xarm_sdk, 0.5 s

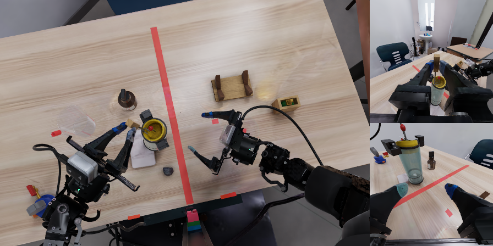R 268 -47 81, 56 80 -22, 82 -58 0, 83. L 272 95 249, 68 -73 8, -73 -68 2, 12. Camera 148 15 779, 21 -5 -98, -21 -98 1
right.set_servo_cartesian([267.5, -46.8, 80.5, 179.0, -77.4, 55.7])
right.set_gripper_position(755)
left.set_servo_cartesian([272.0, 95.5, 249.1, 10.9, -85.2, 122.2])
left.set_gripper_position(110)

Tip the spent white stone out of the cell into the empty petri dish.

right.set_servo_cartesian([267.6, -46.6, 80.6, 179.0, -77.4, 55.7])
right.set_gripper_position(761)
left.set_servo_cartesian([267.2, 109.0, 215.7, 12.6, -87.6, 121.3])
left.set_gripper_position(0)
